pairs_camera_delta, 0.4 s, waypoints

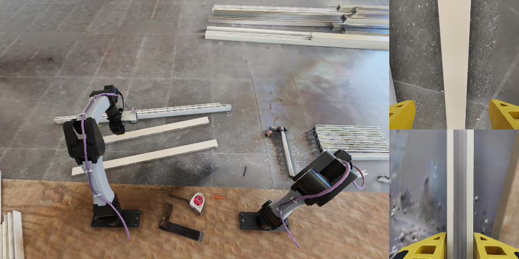R 585 241 904, 41 46 78, 18 80 -57, 18. L -380 -16 1015, -1 49 87, 22 85 -48, 62. Camera 910, -2 -57 -82

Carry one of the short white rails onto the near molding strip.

R: position x=+0 y=-64 z=-90 rotation rx=+0.5 ry=+0.6 rz=-0.1 grip=-18 | L: position x=+0 y=+0 z=+0 grip=+1
